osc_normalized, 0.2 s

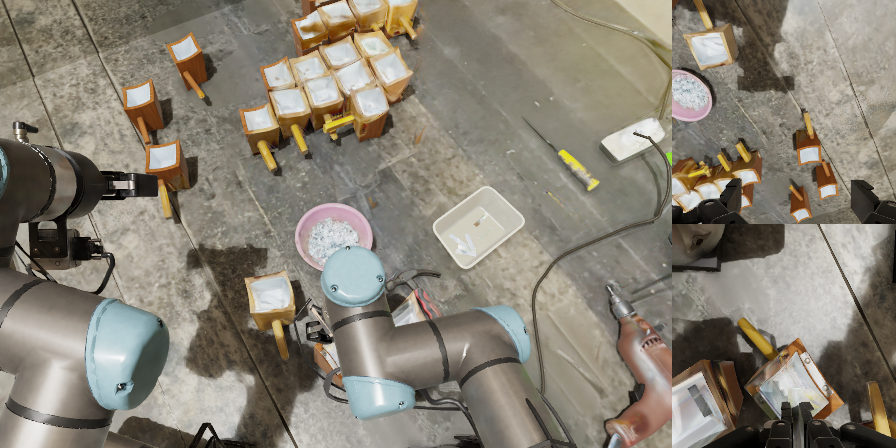R 240 -33 162, 0 0 -100, -8 100 0, 9. L 379 284 443, 50 0 -87, -1 100 0, 88. Camera 29 4 1024, 45 -3 -89, -2 -100 2

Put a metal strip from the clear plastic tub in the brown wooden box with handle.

[0.003, 0.000, 0.000, 0.000, 0.000, 0.000, 1.00, 0.000, 0.000, 0.000, 0.000, 0.000, 0.000, -1.00]
